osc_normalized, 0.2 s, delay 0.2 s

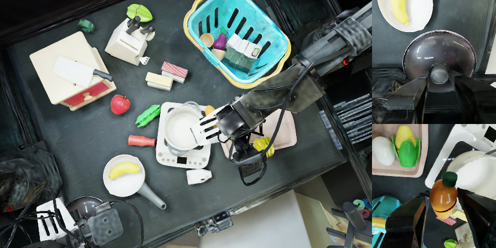R -72 -76 139, 4 6 -100, 1 100 6, 36. L -160 293 167, 0 0 -100, -100 -1 0, 26. Camera -105 26 714, 11 -6 -99, -40 -92 1

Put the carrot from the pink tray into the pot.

[0.016, 0.109, 0.016, 0.028, 0.006, -0.086, 1.00, 0.000, 0.000, 0.000, 0.000, 0.000, 0.000, 1.00]
